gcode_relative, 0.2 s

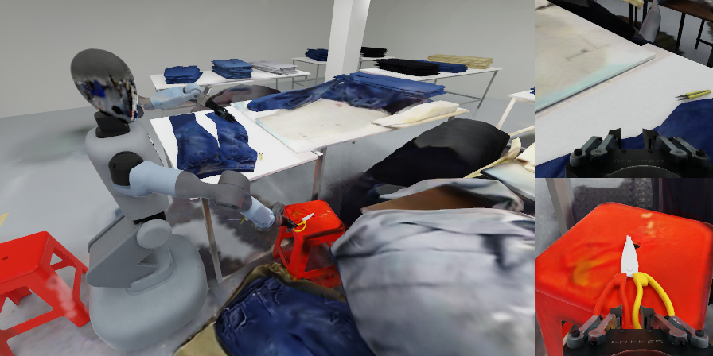R 665 -291 -271, 76 11 -64, 15 -99 0, 21. L 606 331 142, 58 -57 -58, -70 -71 -1, 27. Camera 59 -1002 635, 43 72 -55, 86 -52 0

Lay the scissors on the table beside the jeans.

T1 G91 G1 X-3.9 Y-1.4 Z11.2 A0.2 B0.1 C0.1 S0.0
T2 G91 G1 X0.0 Y0.0 Z0.0 A0.0 B0.0 C0.0 S26.6
